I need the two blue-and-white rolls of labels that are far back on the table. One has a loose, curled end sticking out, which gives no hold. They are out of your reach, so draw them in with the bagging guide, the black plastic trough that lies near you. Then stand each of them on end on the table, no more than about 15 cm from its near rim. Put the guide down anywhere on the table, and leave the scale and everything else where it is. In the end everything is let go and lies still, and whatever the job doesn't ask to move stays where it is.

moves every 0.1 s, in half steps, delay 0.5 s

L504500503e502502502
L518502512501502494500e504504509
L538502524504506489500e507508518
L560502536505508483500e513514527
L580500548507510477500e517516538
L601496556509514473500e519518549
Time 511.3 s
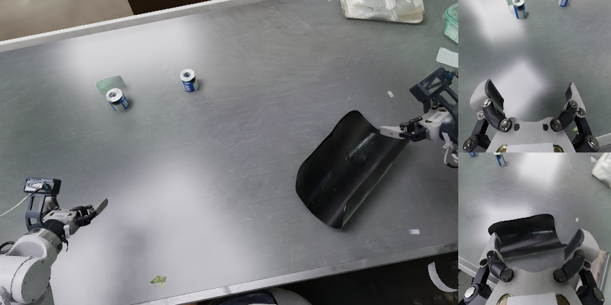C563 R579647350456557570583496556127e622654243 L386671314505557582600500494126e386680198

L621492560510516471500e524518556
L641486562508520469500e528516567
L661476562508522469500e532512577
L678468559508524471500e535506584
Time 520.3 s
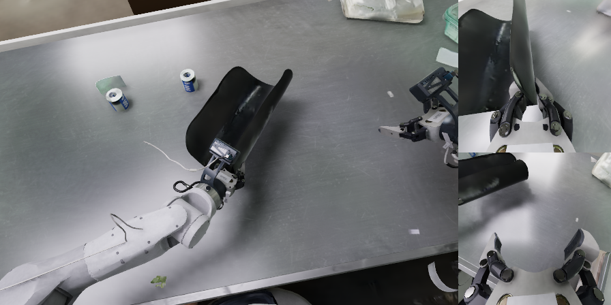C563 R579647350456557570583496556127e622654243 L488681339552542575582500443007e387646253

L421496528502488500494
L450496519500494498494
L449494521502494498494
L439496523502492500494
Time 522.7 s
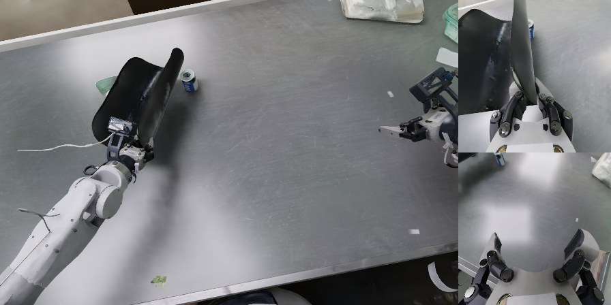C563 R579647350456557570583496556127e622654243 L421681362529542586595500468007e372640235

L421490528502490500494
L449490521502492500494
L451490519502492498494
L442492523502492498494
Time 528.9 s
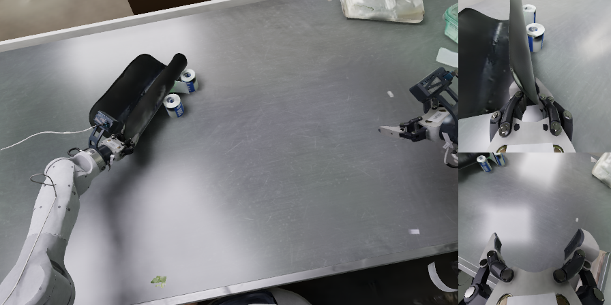C563 R579647350456557570583496556127e622654243 L404698375553540575582499442007e388647254

L534506480500514502494
L537506477498514502494
L538506475498514502494
L536506474500514502494
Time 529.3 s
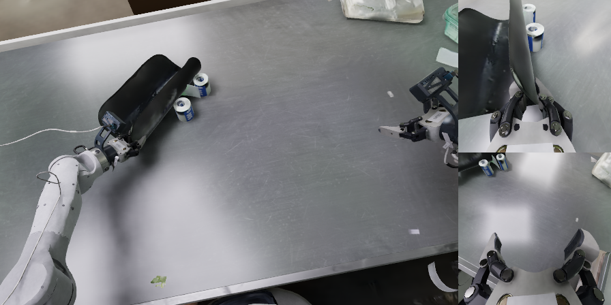C563 R579647350456557570583496556127e622654243 L411698373560541569575499434007e389647255

L536506474500514502494
L536506474498514500494e496486501
L534506472498514500494e496484501
L530508471497514504494
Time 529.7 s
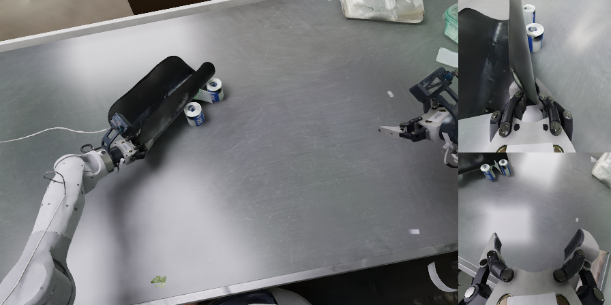C563 R579647350456557570583496556127e622654243 L418697369566540563569499428007e389646254

L520510479497510504494
L518510481498508502494
L518510481498508502494
L518510479498508502494
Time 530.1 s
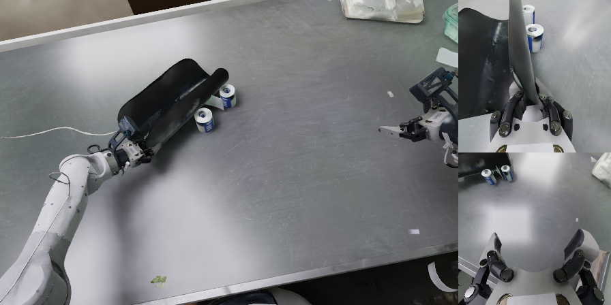C563 R579647350456557570583496556127e622654243 L425697365572540557563499422007e387645254

L513510484500506502494
L511508488500506502494
L511508488498506502494e501488504
L511510486498506502494e501486504
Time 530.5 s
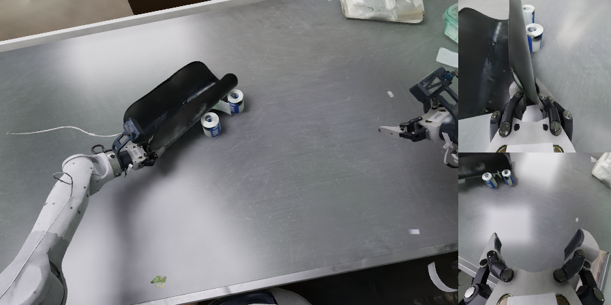C563 R579647350456557570583496556127e622654243 L429697362575540553558499419007e387644254

L513510484498506502494
L513510484498506502494
L508510489
L502510492
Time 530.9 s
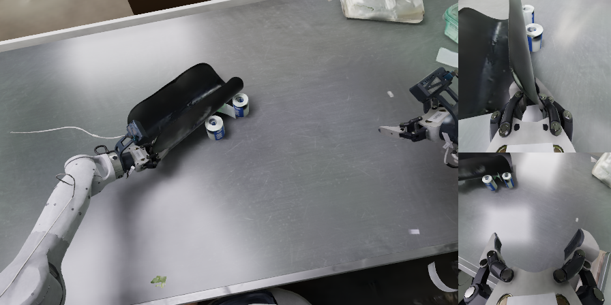C563 R579647350456557570583496556127e622654243 L431697360576540551555500417007e386643253

L501510494
L501510494
L501510494
L501510494
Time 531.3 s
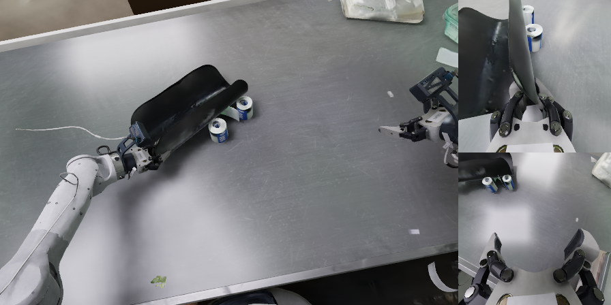C563 R579647350456557570583496556127e622654243 L433697358578540548553499415007e386642254

L501510494
L501508496
L501506496
L500504498
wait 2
L493504505500486502494
L484504509500472502494
L480494510500466498494
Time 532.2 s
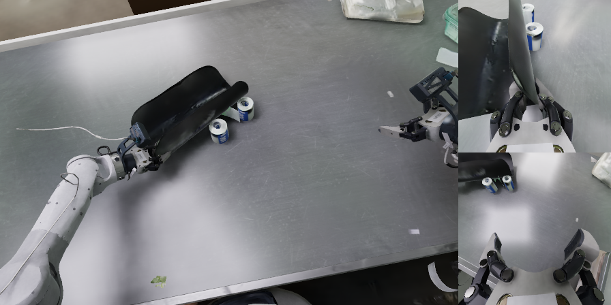C563 R579647350456557570583496556127e622654243 L433698358578540548552500415007e386642253

L481488513501466496494
L485490513503470496494
L483492513502470498494
L483498513502474498494
L486500511503478496494
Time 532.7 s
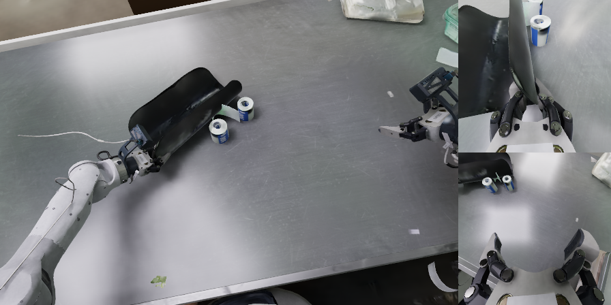C563 R579647350456557570583496556127e622654243 L431700359570544556563500422007e382641250

L488498508501488496540
L491494504500496498540
L489490502502496498540
L489488502502496498539
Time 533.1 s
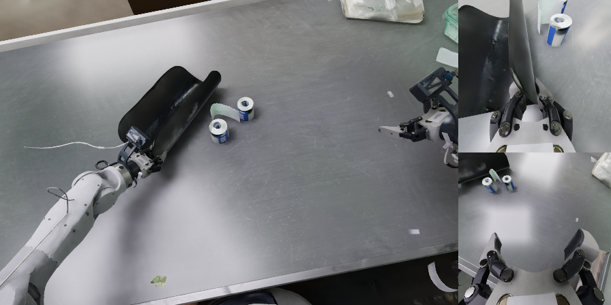C563 R579647350456557570583496556127e622654243 L427701361556544570578500437007e378640245

R475512512 L485480491502498498526
R449522523498500500500e507456505 L481472482502498498513
R447530520494498497500e507450507 L481472484
R447532520495498495494 L480464478
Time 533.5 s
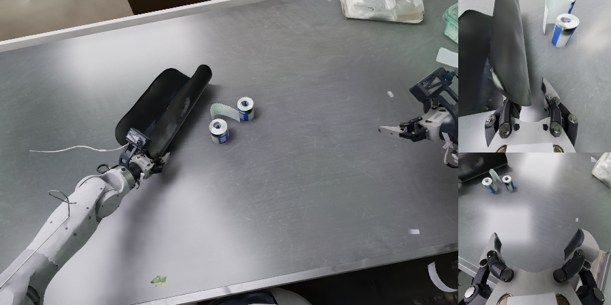C563 R579647350456557570583496556127e622653243 L426702361552544573581500442040e377641243

R442532523496498497494 L476456469
R448532518494496497495 L473456472
R449534521494498497500 L484456468502496498500
R444534526496500497500 L492454460500494500500
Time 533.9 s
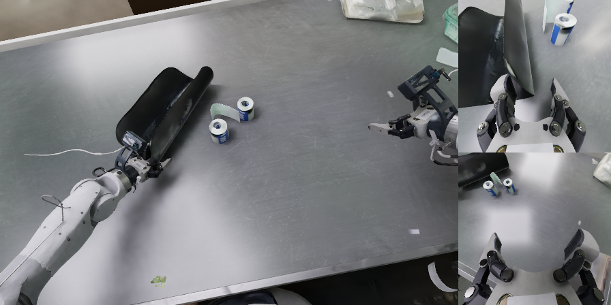C563 R573648353456556570583496556127e623649243 L424701358552544573582499442072e375639240

R451534519495498495500 L497456465
R451534519495498495494 L514462468498494500500
R446532526496500497494 L527470467496492501500
R451532521 L532470472498494502500
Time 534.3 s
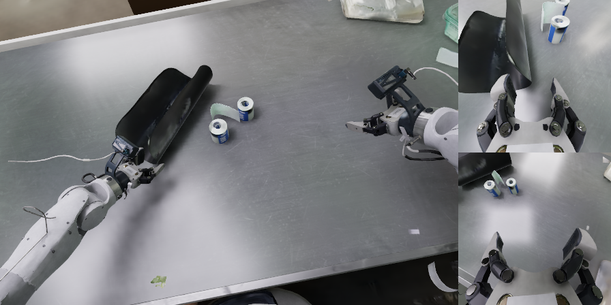C563 R562653358455558568582497557121e623638247 L421695351552544573582500442072e371636233

R451532521494498497500 L544478484495492503505
R444530526 L556484495493490505505
R449526523497500495500 L560486497493494503500
R449530523497500495494 L559486513496492501507
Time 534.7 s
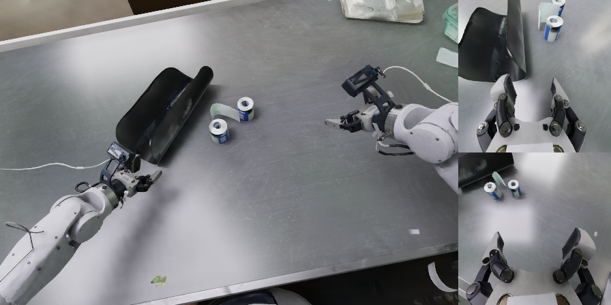C563 R551658363456559567582496557117e620626253 L422690342548547574584499445072e367632225

R444528528496498497494 L556490527495490503506
R449528523 L556488525495494503500
R451526521 L550488538496494501507
R446528524498500498500 L544490555496492501507
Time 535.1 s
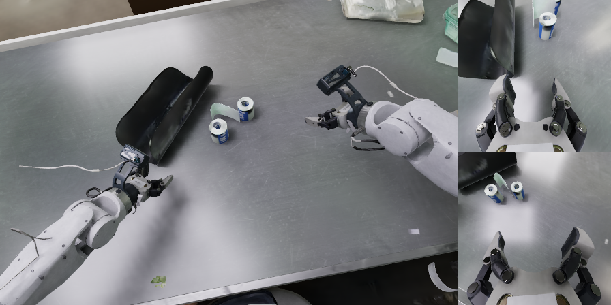C563 R541662367456561566582497558115e614618261 L429689338543553573587500450076e367631225

R447528522496498497500 L544490557495492503505
R449526523496498497494 L542490559495492503507
R448526525496500499494 L543490561496492501506
R449524523 L540490559498492502500
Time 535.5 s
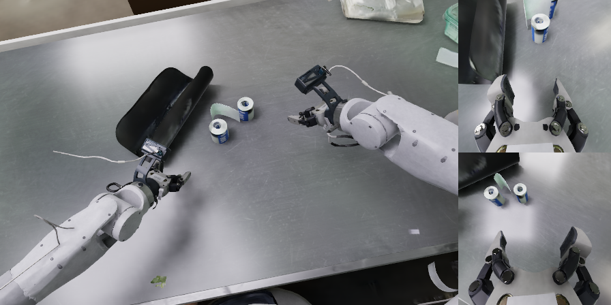C563 R530668372457563564581497558110e605613271 L442690341537559572589500454083e372631236

R469518514 L523488539500494500500
R475514512 L518488534498494500507
R475512513498498498500 L516490534498494502507
R471512511 L520488532500494500505
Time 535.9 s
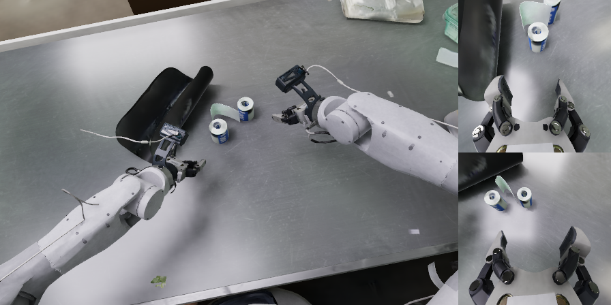C563 R519673377457565562581497559107e597612278 L452690351532563570591500458092e380632248

R478510510 L513490527
R484510507 L510490524500496500500
R487506506 L506490520
R489506506 L507490518500496498500
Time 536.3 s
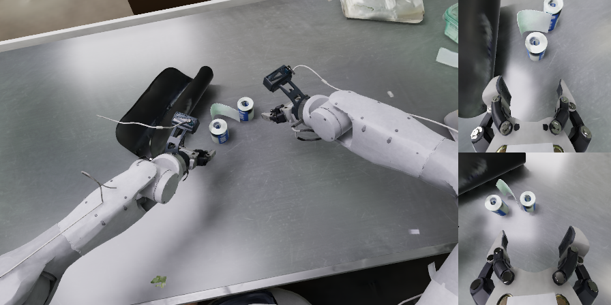C563 R514676380457566562581497559105e591612283 L456691358529566569592500461096e386632256

R489506506 L505492515
R489506504 L507490516498496498500
R487504504 L505490515
R491504502 L503488515
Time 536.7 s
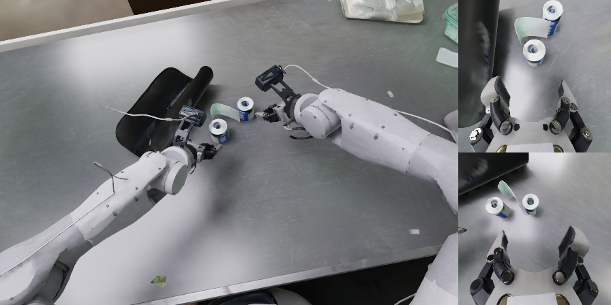C563 R509678382457567561580497560105e586613286 L461691362527567569593501462100e392632260

R496502501 L500490510
L498490508
L499490506
L499490506
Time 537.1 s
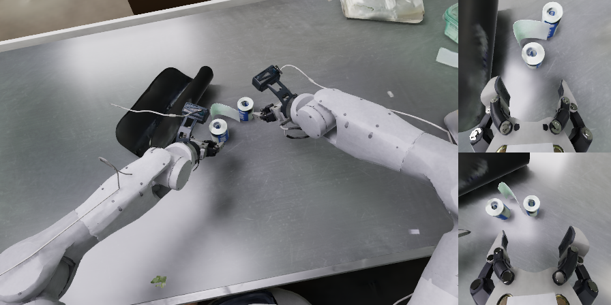C563 R507679383457567561580497560105e584613287 L462691364526568568593501463100e394632262

L499492506
L499496504
hold
hold
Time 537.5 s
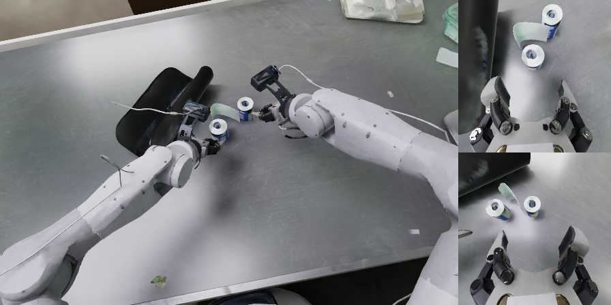C563 R506679383457567561580497560105e584613288 L463691365526568568593501463100e395632263

hold
L508520520
L515542538
L514548533
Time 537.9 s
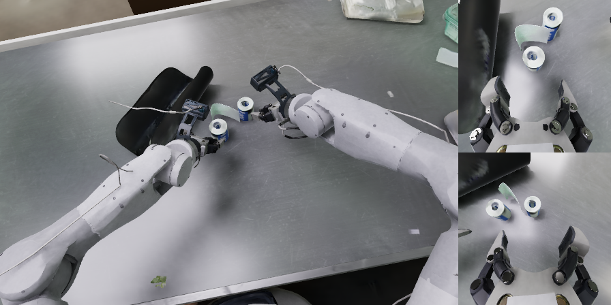C563 R506679383457567561580497560105e584613288 L462690366526568569593500464100e396632263

L508546530
L508542532500498502500
L509540528
L504530519
L503524515500500502494
L501522515500500502494
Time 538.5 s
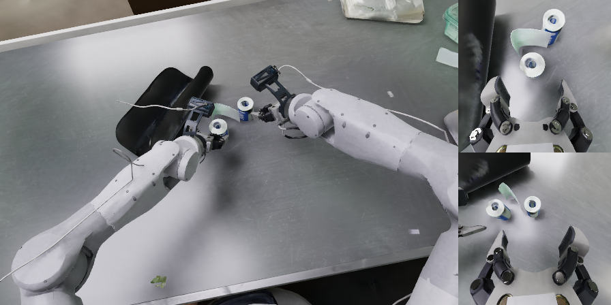C563 R506679383457567561580497560104e584613288 L466695372527567569593500464100e402635266

L504522511
L500518510
L500516508
L501514506
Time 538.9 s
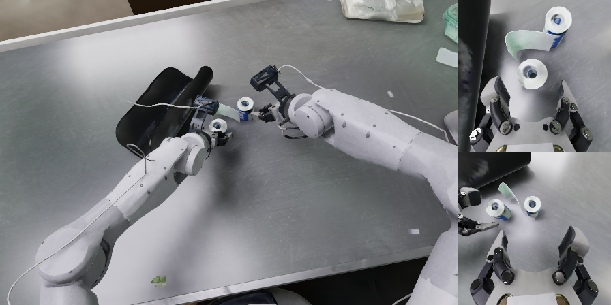C563 R506679383457567561580497560104e584613288 L467701377526567570594500465100e409638269

L503514507
L503514507
L501512504
L498510502500500502460
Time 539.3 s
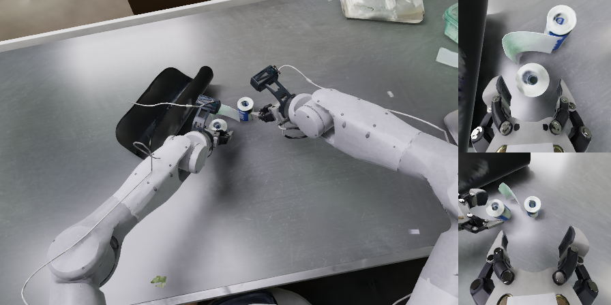C563 R506679383457567561580497560104e584613288 L468704380526567569594501465096e412640270

L498506500500500502460
L498506498500500500460
L498506498500500500468
L498506498500500500469
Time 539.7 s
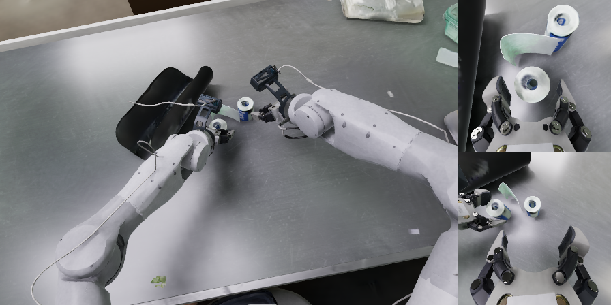C563 R506679383457567561580497560104e584613288 L469705382526567569594501465096e415641271

L498506498500500500469
L498506498498500500469
L498506498
L498504498
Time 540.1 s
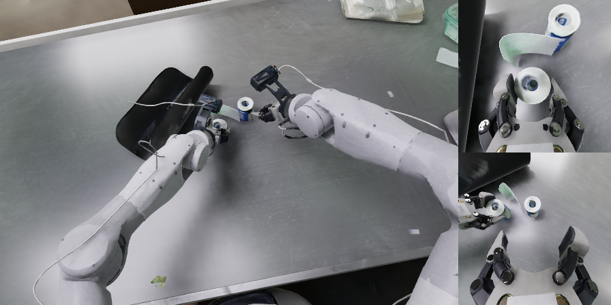C563 R506679383457567561580497560104e584613288 L469705382525567570594501465064e416641271

L498504498
L498504498
L498504498
L498504498
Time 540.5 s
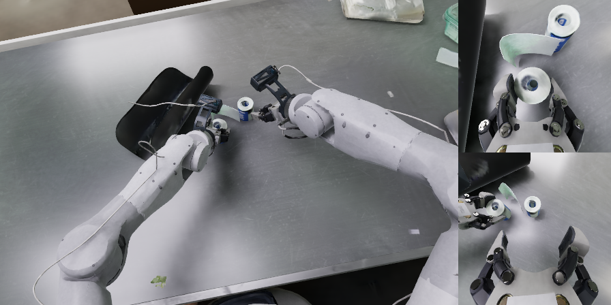C563 R506679383457567561580497560104e583613288 L469705382526567570594501465064e415641271

L500504498
L500504498
L497484475500504502490
L495464452500506502490
L497462463500506500490
L502464460504512499490
L499470443504516499490
L494474448504514499490
L498480447504516499490
L500482439504518499490
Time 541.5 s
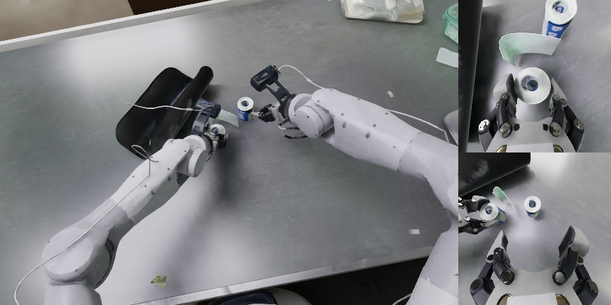C563 R506679383457567561580497560104e583613288 L468704376526569568593501463064e408639269

L496484438502518498490
L496486436502518498490
L494484436504520499490
L494486436504520501490
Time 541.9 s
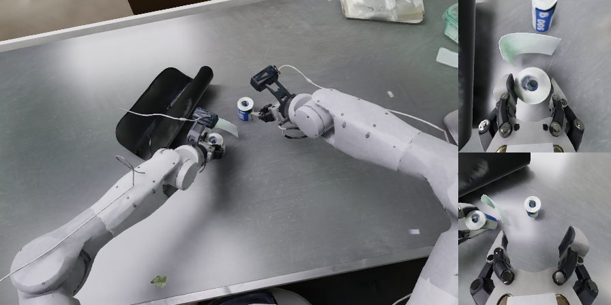C563 R506679383457567561580497560104e583613288 L467701365533569565589500455064e398637264

L494486436504518501490
L497486432504518499490
L496488434504518499490
L496488434502518498490
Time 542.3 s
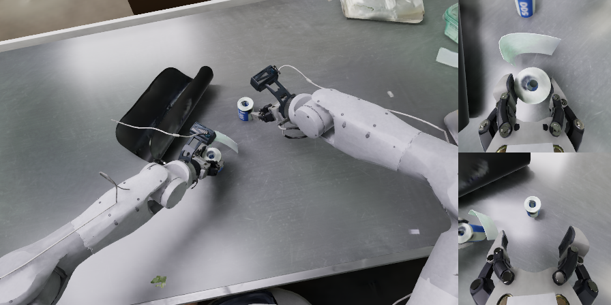C563 R506679383457567561580497560104e583613288 L466701351541569560583500444064e388635257

L496488434502520498490
L496488436504518499490
R488516510 L494488436504518499490
R478532520 L497488432502520498490
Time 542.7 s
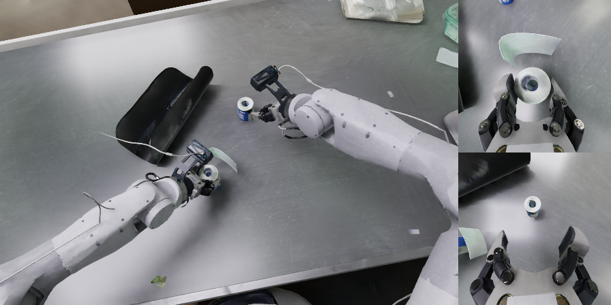C563 R506679383457567561580497560104e583613288 L464701336548569555575500434064e380633249

R473542521496500499500 L494488436502518498490
R477542522 L496488436504518499490
R477540524 L495490434502518498490
R477540524 L496490434503518496490
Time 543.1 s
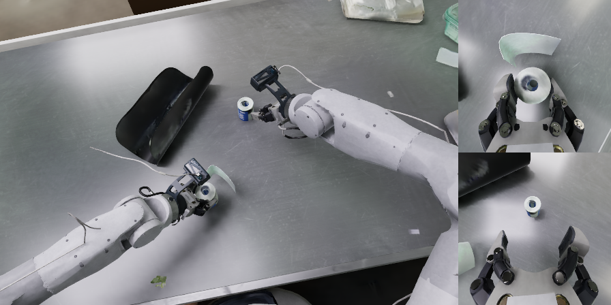C563 R506679384457566561580497560104e583614288 L463701322555569548566500425064e374631240

R475540526 L496492436503518496490
R476542528e448520516 L495494432502518498490
R479538522e451514513 L495496442502514498490
R488536522501500496495 L497498451502512498490
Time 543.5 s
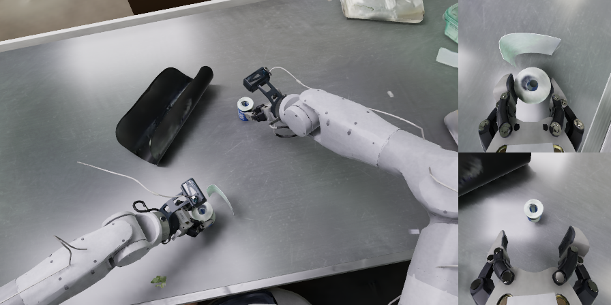C563 R501687388457567561580497559104e576618292 L462701308561569540555500417064e369630231

R488534522500500498495 L500502459502510498490
R488532520 L501502464500508498490
R491524515 L501502472500508498490
R491518513500500500494e467508504 L501504482
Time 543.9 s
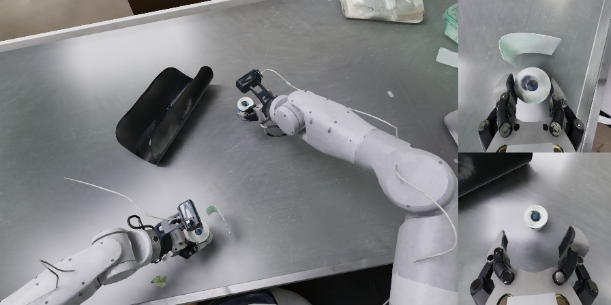C563 R496693393456567560580499560104e568622296 L460701296565568533545500411064e366629222

R492516511500500500494e467504502 L500506490
R500514512 L502506492
R500510510 L503504494
R497512507 L503502494
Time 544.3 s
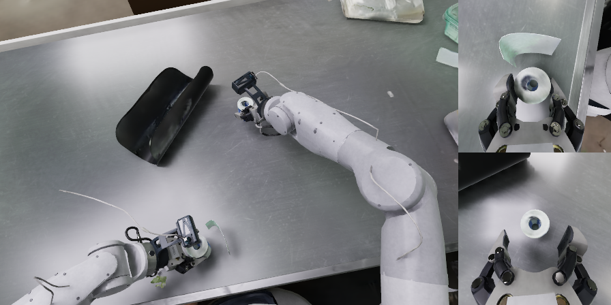C563 R493700397457567561580497560100e560627298 L460703285567568528538500408064e365628216

R495512505 L503502496
R497512506 L501502496
R497510504e478502500 L501504494
R498506502498500500460e482496499 L501502496500502500526
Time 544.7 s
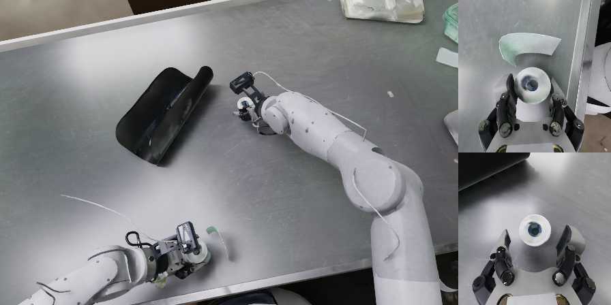C563 R491702399457567561580497560095e555629298 L459705283568568527537500407064e365629214

R504500503501500496460 L501502496500502500526
R505494505502500498460 L501502496500502500521
R504498501500500500467 L502498502502500498505
R502498500500500500473 L502496502
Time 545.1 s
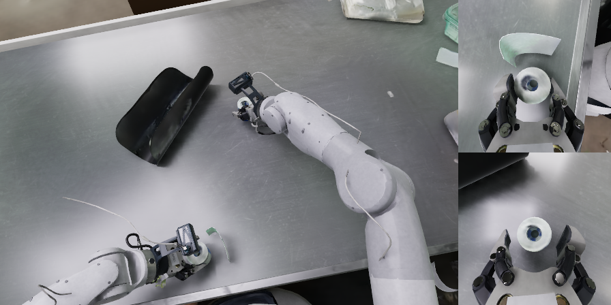C563 R490704401457567561580498559095e552632299 L459705282568568528537501407064e364629214

R502498500500500500474
R502498500500500500474
hold
hold
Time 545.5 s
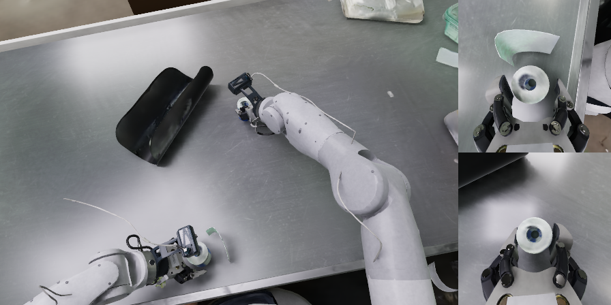C563 R490705401457567560580498559058e550631298 L459706281568568527536500407087e364629213

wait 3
R515478474500498500490 L485468495500500500505
R530456451500496500490 L468438488500500500505
R536456440500492500490 L463430493502500500508
R533472437500490500490 L469436494502500500505
R530488441500492500490 L474446495
R532494441500492500490 L474450495504500501505
R535496437500490500490 L474450495502500502505
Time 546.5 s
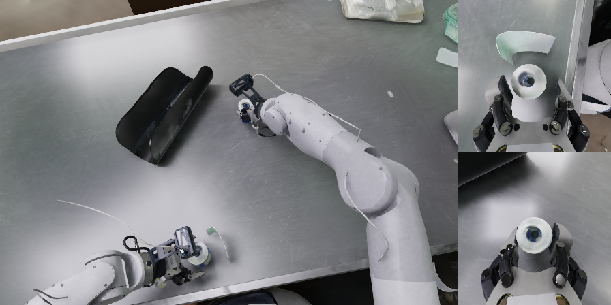C563 R491704399457568560580498560058e553629298 L458705280569568526536499407089e364628211

R537500436500490500490 L473448495
R522498459500494502490 L484466499
R522500459500494502490 L493486503
R528498448500490500490
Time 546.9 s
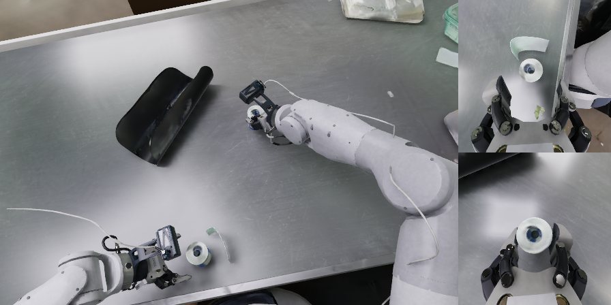C563 R499698386454567557576497565058e567615294 L451691278569567526536499407096e364625199

R539502436498490500490
R522498459500494500490
R522498459500494500490
R528498448502490500490
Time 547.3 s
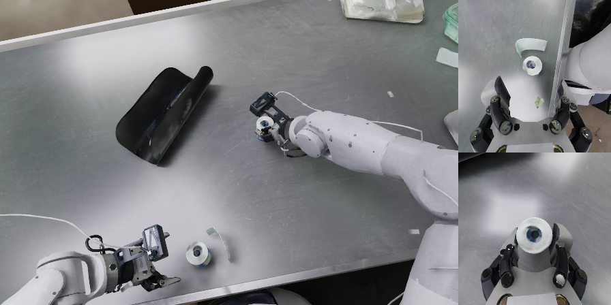C563 R505698375450567555572497569058e577610289 L447683277569568527536500407100e365624193

R539502436500490502490
R522500459
R522498461500494500490
R528496448500490500490
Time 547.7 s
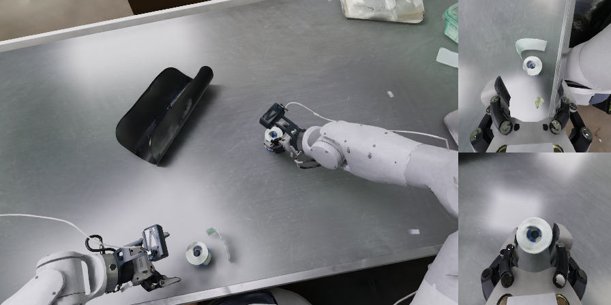C563 R510698365447568551568497573058e584607284 L447683277568568527536500407100e365624193

R537500436500490500490
R524498462
R522498459500496502490
R529498446500492502490
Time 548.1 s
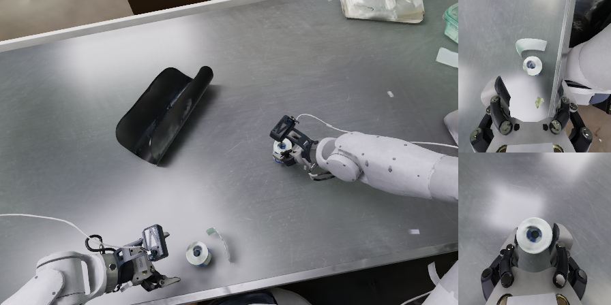C563 R516698355444567548563497577058e592605278 L447683277568568527536500407100e365624193

R537502436498490502490
R524498462
R523496464500496500490
R528498448502492500490
